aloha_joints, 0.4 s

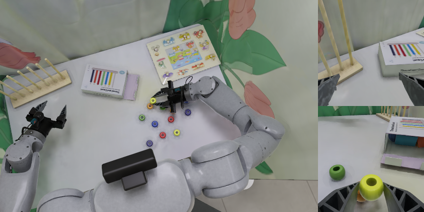R joints -81 -39 48 -77 31 -17 51, 342 -130 46, 21 88 -42, 97 -23 -1, 27. L joints 119 -38 -95 -109 -40 13 -18, 415 257 147, 77 -45 -46, -50 -87 0, 78. Camera 25 -47 1195, 24 -8 -97, -31 -95 0
[2.085, -0.657, -1.661, -1.911, -0.702, 0.234, -0.312, 1.00, -1.411, -0.678, 0.829, -1.350, 0.537, -0.298, 0.889, 0.35]

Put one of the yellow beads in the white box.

[2.085, -0.657, -1.661, -1.911, -0.702, 0.234, -0.312, 1.00, -1.168, -0.970, 0.806, -1.054, 0.429, -0.246, 0.980, 0.21]
